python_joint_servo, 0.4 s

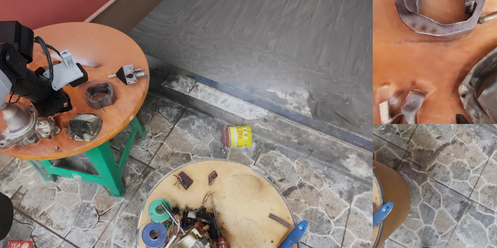R joints -14 77 97 -84 -6 -12, 274 -360 292, 45 0 -90, -1 -100 0, 98. L joints 3 139 142 -72 10 54, 549 313 132, 36 -15 -92, -76 -63 -19, 30. Camera 100 18 705, 55 -1 -83, -2 -100 0
right.servo_j([-0.239, 1.347, 1.689, -1.460, -0.103, -0.209])
right.gripper.move(0.098)
left.servo_j([0.057, 2.434, 2.486, -1.258, 0.179, 0.936])
left.gripper.move(0.030)

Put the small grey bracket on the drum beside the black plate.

left.servo_j([0.072, 2.447, 2.449, -1.192, 0.201, 0.954])
left.gripper.move(0.029)
